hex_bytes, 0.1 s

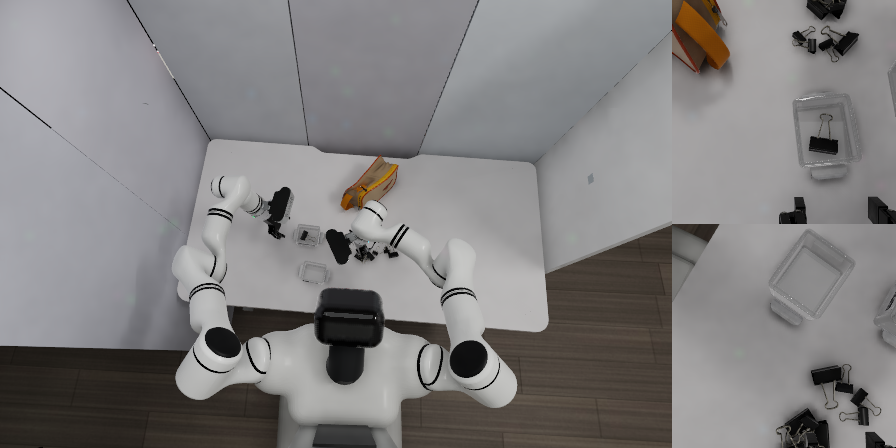R 61 1198 329, -4 100 7, -41 -8 91, 44. L -175 1201 395, 29 96 0, -22 7 -97, 56. Camera 1276, 0 95 32, 100 0 0

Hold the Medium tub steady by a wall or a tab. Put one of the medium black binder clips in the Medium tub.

81381B8038178047BA4B3800800800800800800134
